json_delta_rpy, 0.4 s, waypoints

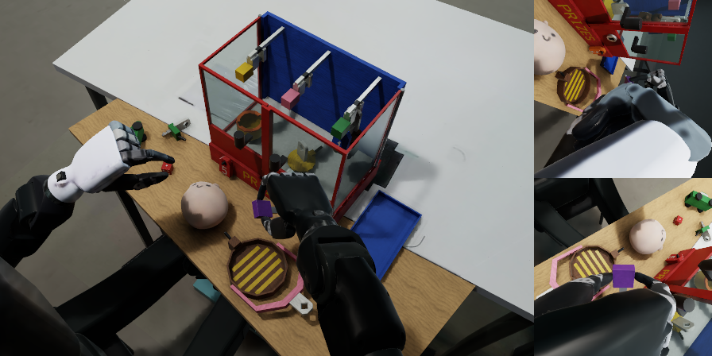R 411 -97 180, -24 47 -85, 58 77 26, 26, tips -22 105 164, -24 152 181, -27 98 112, -47 103 114, -63 103 107. L 342 49 227, 55 -73 -41, 31 -27 91, 34, tips 48 106 159, 49 164 163, 42 111 102, 62 113 95, 78 117 89. Camera 156 -340 821, 40 37 -84, 68 -74 0

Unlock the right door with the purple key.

{"right": {"position": {"x": -22.1, "y": 46.3, "z": 24.1}, "rotation": {"roll": 4.7, "pitch": 1.9, "yaw": 3.8}, "grip": 0.00, "thumb": {"thumb_x": 0.0, "thumb_y": -0.1, "thumb_z": 0.0}, "index": {"index_x": 0.0, "index_y": -0.1, "index_z": 0.0}}, "left": {"position": {"x": -2.5, "y": -27.5, "z": 12.5}, "rotation": {"roll": 8.3, "pitch": -3.0, "yaw": 0.6}, "grip": 0.41, "thumb": {"thumb_x": 0.0, "thumb_y": -0.7, "thumb_z": 0.1}, "index": {"index_x": 0.0, "index_y": 0.1, "index_z": 0.0}}}
